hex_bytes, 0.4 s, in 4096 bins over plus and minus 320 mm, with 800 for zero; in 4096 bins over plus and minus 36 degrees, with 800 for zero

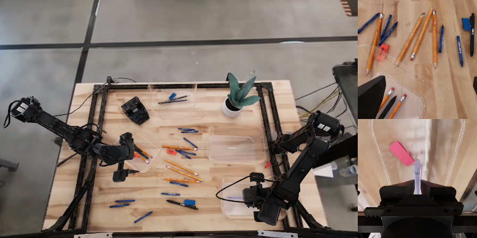R 290 994 82, -27 96 1, -3 0 -100, 10. L -179 856 211, 69 73 -5, -5 -3 -100, 79. Camera 1033, -2 91 42, 100 2 0

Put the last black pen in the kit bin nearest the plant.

7FD8017F2800800800AE8800800800800800800013
